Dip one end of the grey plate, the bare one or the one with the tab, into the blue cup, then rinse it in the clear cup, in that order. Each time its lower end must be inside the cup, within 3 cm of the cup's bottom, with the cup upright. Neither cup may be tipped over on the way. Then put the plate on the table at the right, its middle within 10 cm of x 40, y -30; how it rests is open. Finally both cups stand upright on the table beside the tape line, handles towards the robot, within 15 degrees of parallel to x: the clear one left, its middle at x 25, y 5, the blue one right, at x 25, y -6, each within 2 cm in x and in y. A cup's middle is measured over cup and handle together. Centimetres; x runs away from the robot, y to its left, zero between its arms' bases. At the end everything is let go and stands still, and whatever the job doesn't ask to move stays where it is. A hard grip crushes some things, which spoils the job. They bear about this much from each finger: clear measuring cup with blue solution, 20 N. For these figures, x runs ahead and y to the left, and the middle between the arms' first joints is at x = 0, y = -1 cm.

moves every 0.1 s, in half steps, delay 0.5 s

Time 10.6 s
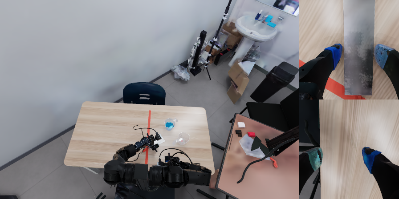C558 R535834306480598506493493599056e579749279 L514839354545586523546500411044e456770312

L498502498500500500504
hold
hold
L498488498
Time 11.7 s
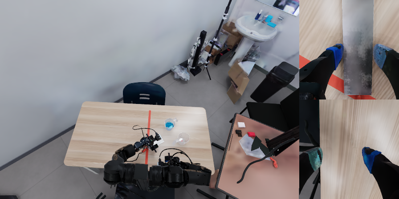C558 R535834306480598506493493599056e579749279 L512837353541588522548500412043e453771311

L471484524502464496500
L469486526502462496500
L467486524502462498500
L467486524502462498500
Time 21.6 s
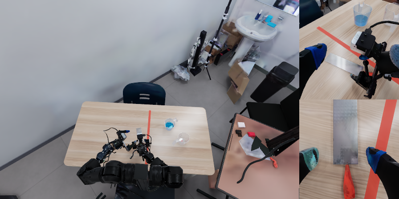C558 R481834357488577562598501518067e526777288 L471792352579528555557500418090e408755280

R502518496
R498516496
R496514498
R498514498
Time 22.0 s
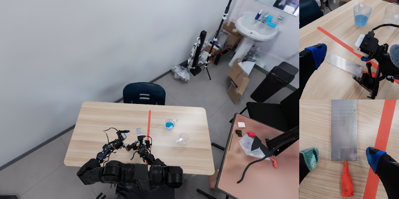C558 R483836355488577563598500518067e526778287 L471792352579528555557500418090e408755280

R500514496
R502518494
R500500500500500500500
R500500500
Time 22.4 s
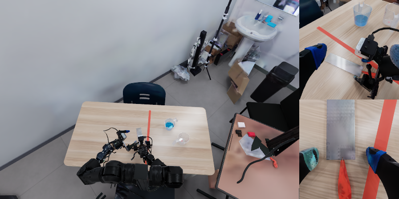C558 R483840355488577562598500518067e525778287 L471792352579528555557500418090e408755280

hold
R502504498
R502506498
R502506498
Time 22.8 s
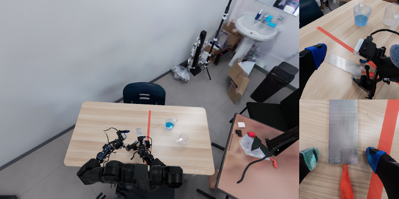C558 R482840356487576564598501519067e524777288 L471792352579528555557500418090e408755280

R504506496500500500494
R504506496500500500494
R500504496500500500488
R500504496500500500488
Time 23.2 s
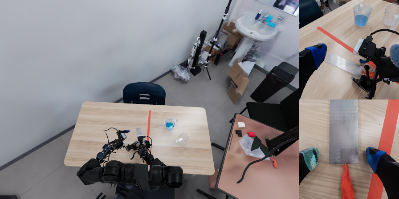C558 R482840356487576564598501519067e524777288 L471792352579528555557500418090e408755280

R500504496498500500488
R500504496498500500488
R500504496498500500488
R500504496498500500488
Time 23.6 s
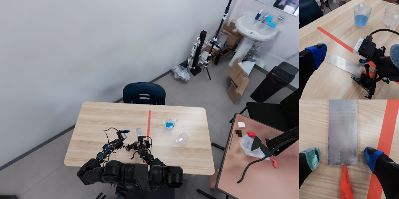C558 R482840357488575564598501518058e524777288 L471792352579528555557500418090e408755280

R502504496498500498488
R502504496498500498494
R500504496498500500494
R500504496498500500494
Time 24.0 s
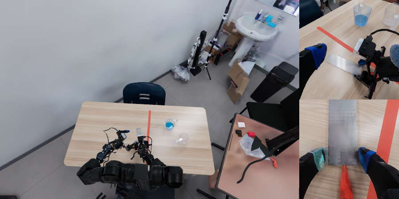C558 R482840357487575565598501518043e524777288 L471792352579528555557500418090e408755280

R502504496498500498504
R502504496
R502504498
hold
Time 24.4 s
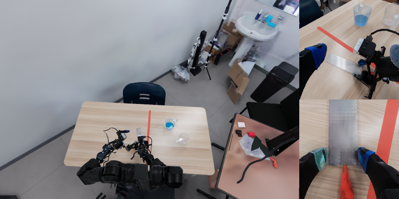C558 R482840357487575565598501518043e524777288 L471792352579528555557500418090e408755280

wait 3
R500490496
R500476496
R515458513506492496500
R526446531513484489500
R541448548519476481500
R545452556521470479500
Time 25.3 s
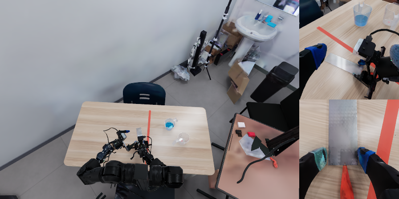C558 R482840356488577563598501518043e525777288 L471792352579528555557500418090e408755280

R547458558521470477500
R547460554521470477500
R541460550521468477500
R541462548521470475500
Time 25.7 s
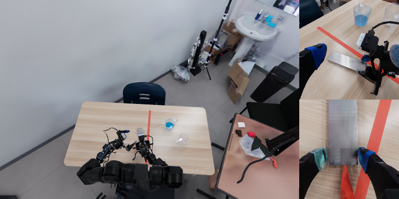C558 R487835357488578561596494527043e531777289 L471792352579528555557500418090e408755280

R541460546519470475500
R536460544519468477500
R538458544519468475500
R536458540519468475500
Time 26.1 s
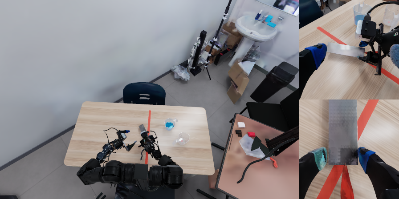C558 R497831365487575565586476545043e540775294 L471792352579528555557500418090e408755280

R534454540519468477500
R534454538517468477500
R534452538517468475500
R532452536517468475500
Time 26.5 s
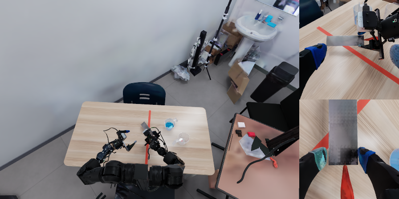C558 R507827371488572568569457558043e548771298 L471792352579528555557500418090e408755280

R532450534515468475500
R532450532513468475500
R532448532513470475500
R532448530513470475500
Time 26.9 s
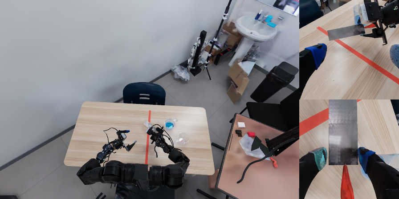C558 R516822377487570570547442567043e555766301 L471792352579528555557500418090e408755280

R529446526513468475500
R531446524511468473500
R531444524511470473500
R529444522511470473500
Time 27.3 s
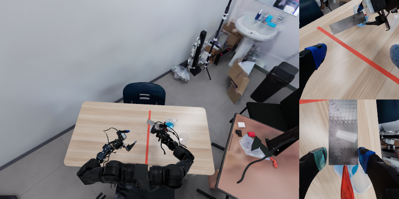C558 R525815382487569571522432570043e561760303 L471792352579528555557500418090e408755280

R529444520508470471500
R529444516508470471500e518474499
R529442516508472471500e518476497
R527444513507474474500
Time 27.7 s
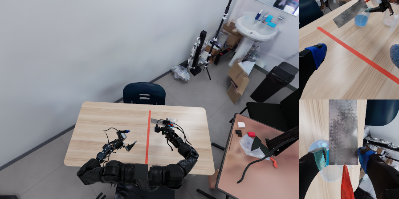C558 R534807387487568572494427568043e567754305 L471792352579528555557500418090e408755280

R527442513506474472500
R527446509504474470500
R526450505504474468500
R524452503504474468500
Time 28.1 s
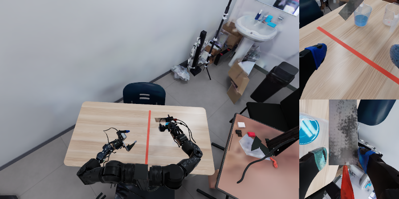C558 R542798390489568572466429562043e571747306 L471792352579528555557500418090e408755280

R524460499502476468500e510486491
R524466499502478468500e510492491
R516476497501480474500
R510488493499482476500
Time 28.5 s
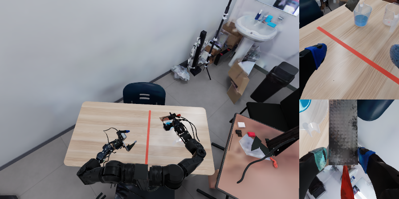C558 R550788392493568573443437553043e574742305 L471792352579528555557500418090e408755280

R506490496499486480500
R498494496499488488500e500510494
R496496496499488488500e500514494
R498502494497488486500
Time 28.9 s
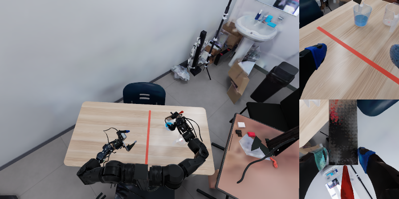C558 R556782393499568574424452543043e575739304 L471792352579528555557500418090e408755280

R500504492497486482500
R500502494497488484500
R494498496498492492500
R488498497498494498500
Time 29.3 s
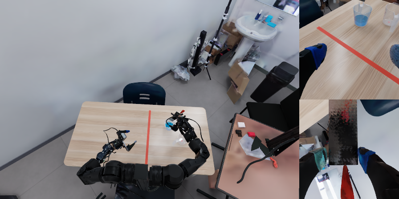C558 R560781393504567575416462538043e576738304 L471792352579528555557500418090e408755280

R488498497
R488498497
R488498497
R492498498
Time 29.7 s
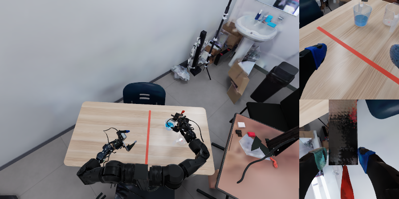C558 R561782392507567574411471535043e576738303 L471792352579528555557500418090e408755280

R496498500
hold
hold
hold
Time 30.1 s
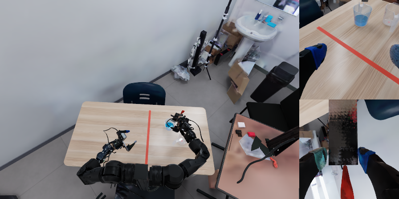C558 R560782392506567574410471534043e576738303 L471792352579528555557500418090e408755280

hold
R496512500
R492524500
R488550501
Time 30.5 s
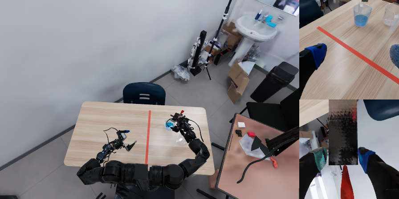C558 R560781392506568573410472533043e576738303 L471792352579528555557500418090e408755280

R480568501
R478574497
R480562497
R486550499
R492530500
R492526500
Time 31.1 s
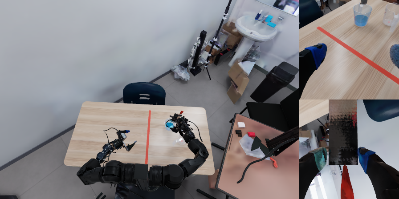C558 R558788393506567574410472533043e575741304 L471792352579528555557500418090e408755280

R494524500e490520499
R492526498e490522499
R494522498500500502500
R494518500
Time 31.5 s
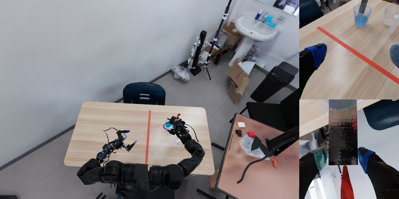C558 R555797392506568573410472533043e572745306 L471792352579528555557500418090e408755280

R496516502
R496514502
R496514502
R498510500
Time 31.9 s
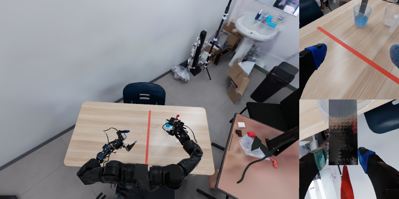C558 R554802392505568573410472532043e570748306 L471792352579528555557500418090e408755280

R500504500
hold
hold
hold
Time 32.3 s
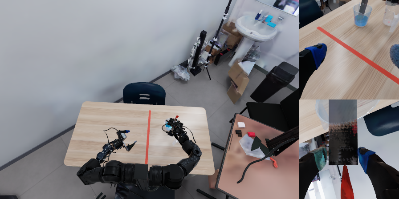C558 R553804392505568573410472532043e569749306 L471792352579528555557500418090e408755280

R506478502
R512456501
R524416501
R536388502
R544376496
R547380485
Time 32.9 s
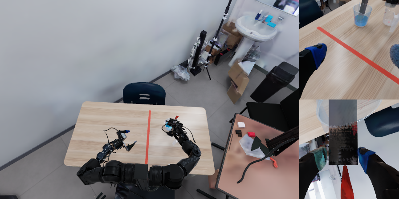C558 R553805392505568573410472532043e570748306 L471792352579528555557500418090e408755280

R548418463504502496500
R547452449506502494500
R547476437502502494500
R546492431500502492500
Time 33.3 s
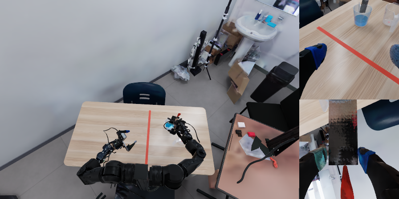C558 R557787391504568573410472532043e575742303 L471792352579528555557500418090e408755280

R542498432500502492500
R536506432498502494500
R527504450500502494500
R522510461500502494500
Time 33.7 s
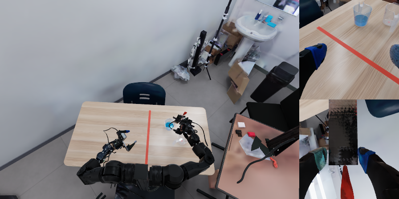C558 R566775383506566574409474531043e581734293 L471792352579528555557500418090e408755280

R516518465
R514522463496502496500
R512518469
R509514475
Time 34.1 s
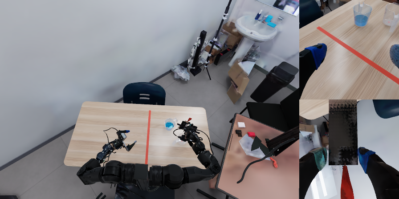C558 R572774371510565575408478532043e585730282 L471792352579528555557500418090e408755280

R509512481
R507510484498502498500
R507510484
R505510484
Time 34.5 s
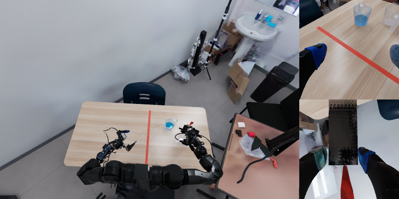C558 R574777366512565575407480532043e585728278 L471792352579528555557500418090e408755280

R507510484498500498500
R503508488
R504506492
R502502496
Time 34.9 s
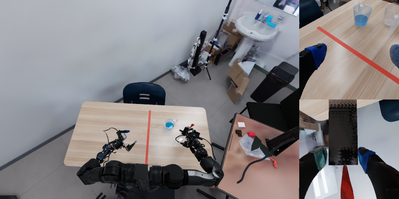C558 R576778363513565575407481532043e586727275 L471792352579528555557500418090e408755280

hold
hold
hold
R498514498
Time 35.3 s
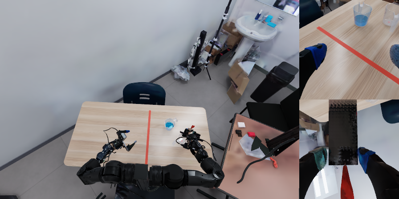C558 R576780361513566574407482533043e586726274 L471792352579528555557500418090e408755280

R496526498
R492550498
R490568501496500500500
R488574497
R488562499
R490550499
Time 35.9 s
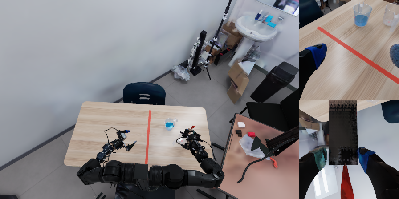C558 R577781361514565574407483533043e586726275 L471792352579528555557500418090e408755280

R494530500e496526504
R494524498e496526500
R496524498
R496528496
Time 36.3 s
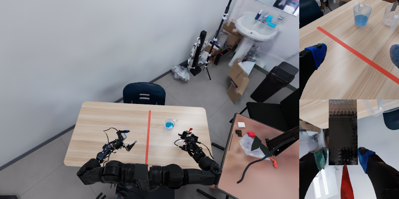C558 R575793361514566574407483533043e585730279 L471792352579528555557500418090e408755280

R498518502
R498516504
R498516502
R496516502
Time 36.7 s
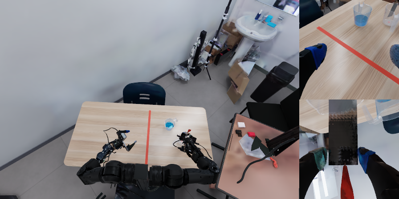C558 R574799360513567573407483533043e585734280 L471792352579528555557500418090e408755280

R496516500
R496512500
R498506500
hold
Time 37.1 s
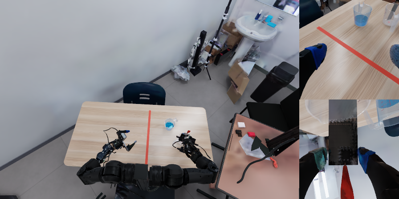C558 R574802360514567573407483533043e584736281 L471792352579528555557500418090e408755280

hold
hold
R502480500
R506458500
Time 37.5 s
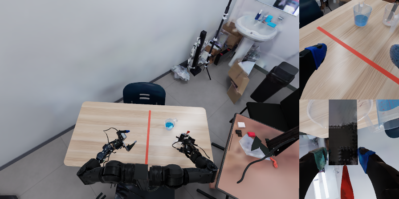C558 R573804360514567573407483534043e584737281 L471792352579528555557500418090e408755280

R514418501
R522386505
R524382507504508502500
R526398505504512506500
R524434505507518516500
R526460505507524524500
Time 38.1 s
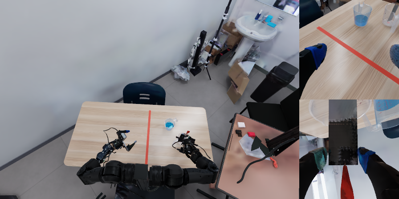C558 R573798359512569572407483533043e585733279 L471792352579528555557500418090e408755280

R526486501505526526500
R530492500507528526500
R530502494506528528500
R530508490506528528500
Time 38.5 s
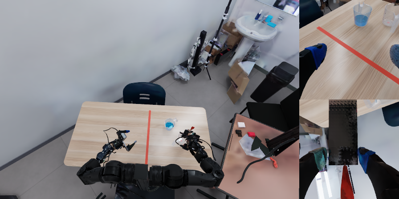C558 R577780360513568572411476539043e586726274 L471792352579528555557500418090e408755280

R529514488505528526500
R527516486503526526500
R525520487504526528500
R527518488504528528500
